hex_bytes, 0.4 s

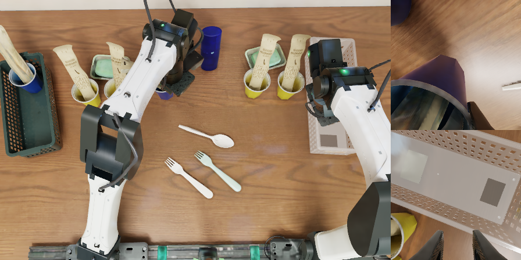R 323 745 309, 37 91 20, 30 9 -95, 25. L -67 795 385, -6 100 4, 77 7 -63, 5. Camera 900, 0 95 32, 100 0 0

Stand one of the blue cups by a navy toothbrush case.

800800800800800800B6E7CC8319047E67A086CFFF
